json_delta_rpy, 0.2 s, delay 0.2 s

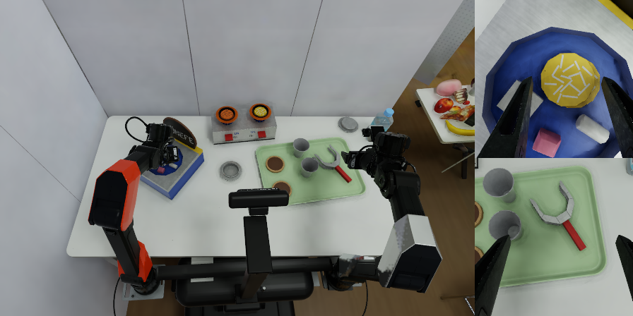R 300 -351 228, 76 -1 -65, -1 -100 0, 86. L 389 279 91, 57 6 -82, 11 -99 0, 57. Camera -169 40 955, 53 -2 -85, -1 -100 1

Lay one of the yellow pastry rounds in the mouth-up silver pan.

{"left": {"position": {"x": 1.7, "y": -0.2, "z": -3.1}, "rotation": {"roll": 0.0, "pitch": 0.0, "yaw": 0.2}, "grip": 0.60}}
